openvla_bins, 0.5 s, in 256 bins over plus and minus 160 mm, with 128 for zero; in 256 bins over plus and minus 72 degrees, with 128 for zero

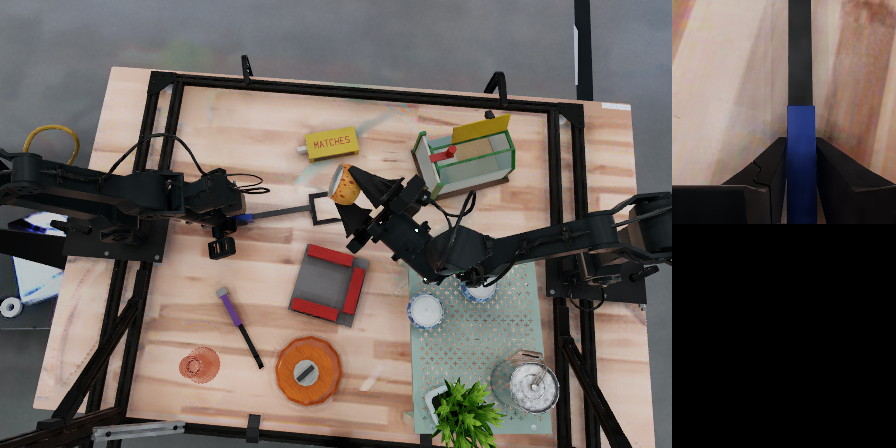R 15 -58 724, -75 -67 0, 39 -44 -81, 62. L -202 -10 1022, 48 15 86, 17 95 -26, 13. Camera 1005, 1 -25 -97

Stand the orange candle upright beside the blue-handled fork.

129 127 128 127 128 129 157 128 128 128 128 128 128 165
